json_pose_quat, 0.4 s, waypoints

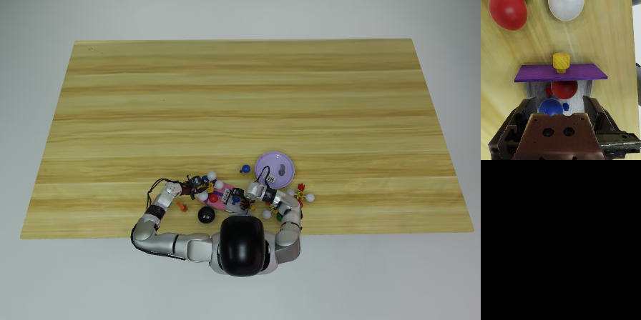R 210 -8 73, -5 18 -98, -94 33 11, 57. L 261 162 178, 33 -69 -65, 91 42 2, 22. Camera -25 -7 1230, 36 2 -93, 1 -100 -2
{"right": {"position": [0.210, -0.008, 0.073], "rotation": [0.030, -0.571, 0.816, 0.087], "gripper": 0.057}, "left": {"position": [0.261, 0.162, 0.178], "rotation": [0.359, 0.494, 0.761, -0.219], "gripper": 0.022}}

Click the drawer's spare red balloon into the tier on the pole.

{"right": {"position": [0.203, -0.009, 0.066], "rotation": [0.010, -0.580, 0.810, 0.085], "gripper": 0.058}, "left": {"gripper": 0.000}}
